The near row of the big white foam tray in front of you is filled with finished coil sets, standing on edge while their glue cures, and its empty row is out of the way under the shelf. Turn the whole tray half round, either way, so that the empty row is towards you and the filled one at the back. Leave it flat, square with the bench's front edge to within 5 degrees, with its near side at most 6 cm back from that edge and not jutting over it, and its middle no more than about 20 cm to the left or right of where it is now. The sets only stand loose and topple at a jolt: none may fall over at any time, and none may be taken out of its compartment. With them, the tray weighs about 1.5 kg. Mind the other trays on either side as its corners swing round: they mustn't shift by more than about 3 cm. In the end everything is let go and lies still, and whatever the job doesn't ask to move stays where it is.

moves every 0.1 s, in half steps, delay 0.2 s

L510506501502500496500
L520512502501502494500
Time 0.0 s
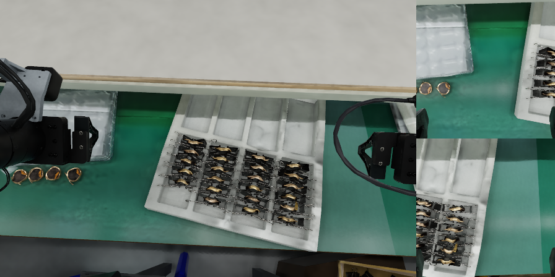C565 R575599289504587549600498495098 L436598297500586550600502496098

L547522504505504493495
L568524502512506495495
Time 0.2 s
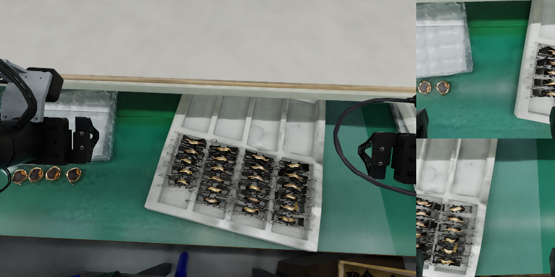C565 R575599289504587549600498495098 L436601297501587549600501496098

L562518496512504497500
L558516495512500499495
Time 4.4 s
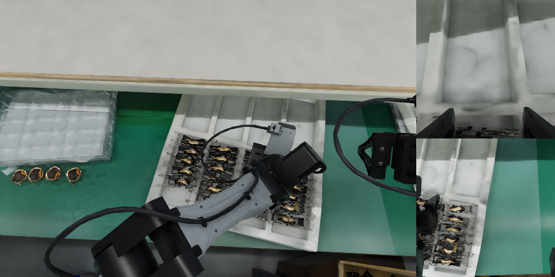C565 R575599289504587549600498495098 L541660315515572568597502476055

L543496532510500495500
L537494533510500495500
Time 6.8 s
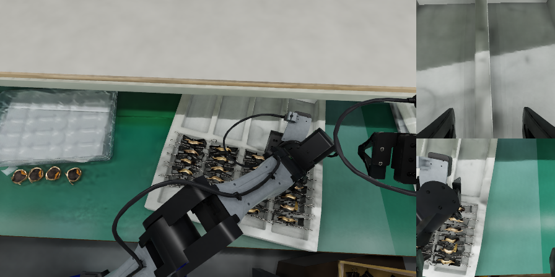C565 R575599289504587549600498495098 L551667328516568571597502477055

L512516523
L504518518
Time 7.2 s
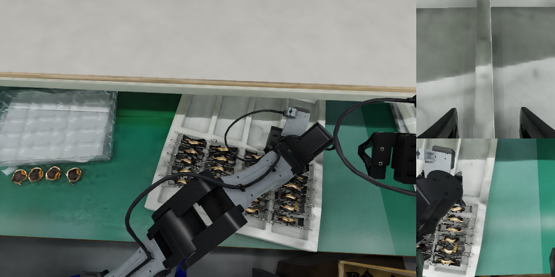C565 R575599289504587549600498495098 L553669332515568572598502478051

L507514507496504498489
L507516507496504498495
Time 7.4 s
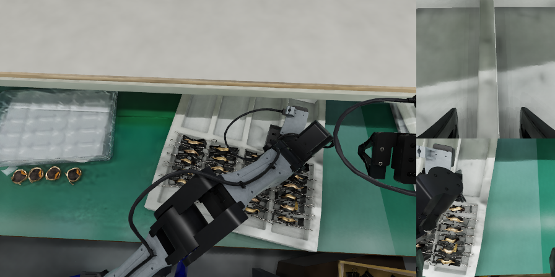C565 R575599289504587549600498495098 L553670334514568572598502479045

L507518507
L509514505
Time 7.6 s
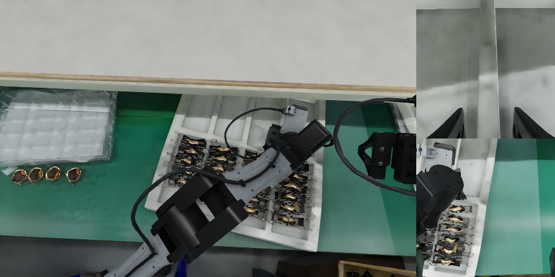C565 R575599289504587549600498495098 L553671334514568572598502479040

L508510501
L508506497
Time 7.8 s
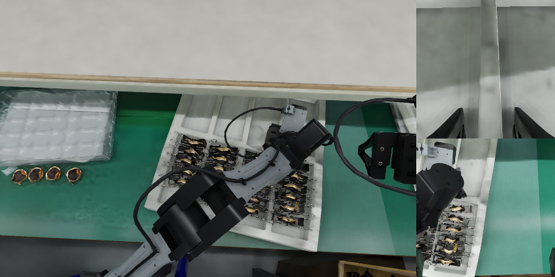C565 R575599289504587549600498495098 L553672335514568572598503479040

L506508495
L506506495
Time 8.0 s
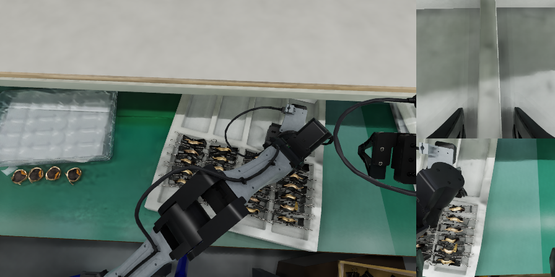C565 R575599289504587549600498495098 L553672336514568572598502479040

L506506495
L504506498
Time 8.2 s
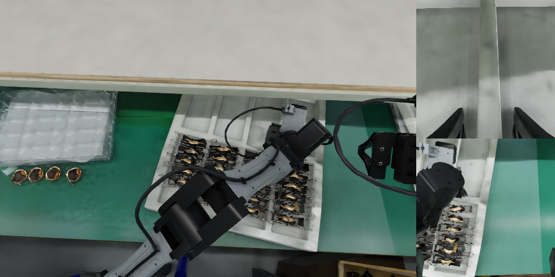C565 R575599289504587549600498495098 L553672336514568572598502478040

L504504498
L502504498
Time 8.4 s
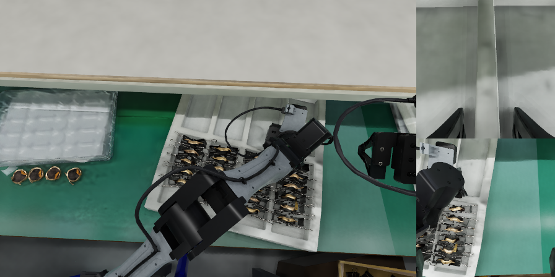C565 R575599289504587549600498495098 L553672335515568571597502478040

L502504498
L502504498
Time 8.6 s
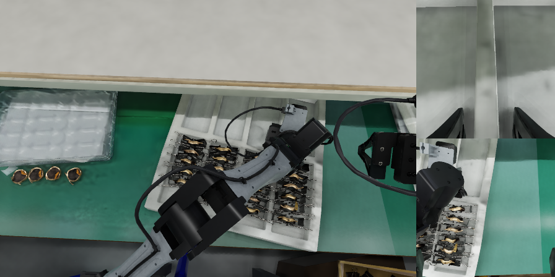C565 R575599289504587549600498495098 L553672335515568571597501478040

L502504498
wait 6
L500502498500500502460
L500502498500500502460
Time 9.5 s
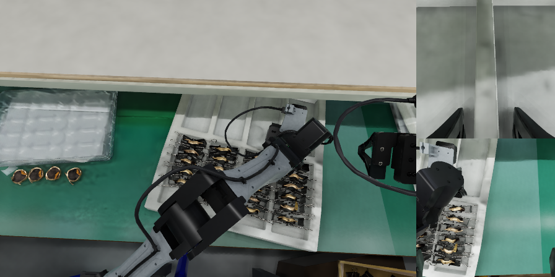C565 R575599289504587549600498495098 L553672336515569571597502478028

L500504498500500500485
L504504498500500500486
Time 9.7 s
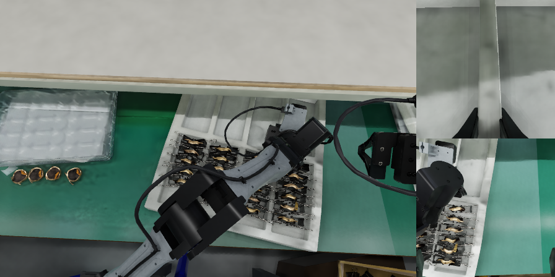C565 R575599289504587549600498495098 L553672336515569571597502478015

L504504496500500500486
L510486499502508500490
L516470501504514500490
L526452498508526499490
L536432499510536499490
L548418494514548501490
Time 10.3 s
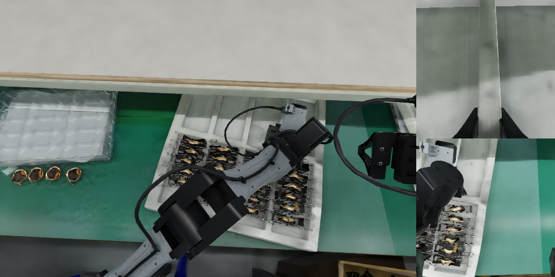C565 R575599289504587549600498495098 L553672336515569571597502478016

L561402488516558501490
L566402478516562501490
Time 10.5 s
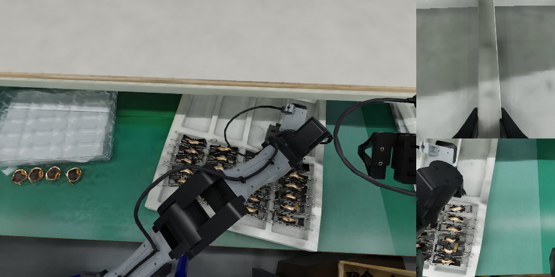C565 R575599289504587549600498495098 L554672336519568571596501474016

L572400469518566500490
L577400461518570500490
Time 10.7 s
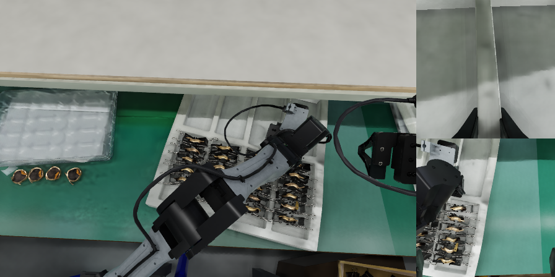C565 R575599289504587549600498495098 L555672336521568570595501470016

L582398454518576500490
L591396443520586502490
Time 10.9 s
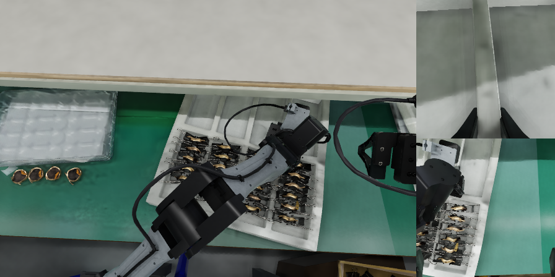C565 R575599289504587549600498495098 L556672336523568570595500468017

L600394435522596502490
L608394424522604504490
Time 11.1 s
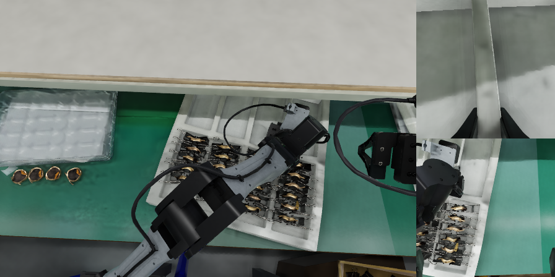C565 R575599289504587549600498495098 L556672336526567570594499466017

L611392416522608504490
L610390410524610502490
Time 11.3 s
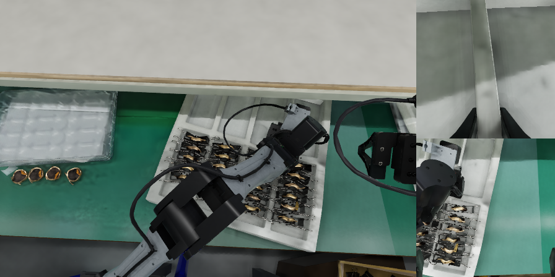C565 R575599289504587549600498495098 L557672335529567569592499462018

L609390402524614500490
L607388396524614498490
